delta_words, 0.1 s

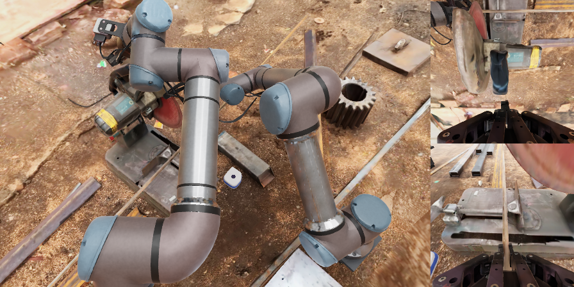R -106 1166 809, -39 79 -48, -78 0 62, 12. L -280 709 778, -49 77 40, -64 0 -77, 0. Camera 1277, 0 83 56, 100 0 0

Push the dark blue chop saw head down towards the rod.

R right 0 close 12 L right 8 down 7 away 14 tipaway 0 close 1
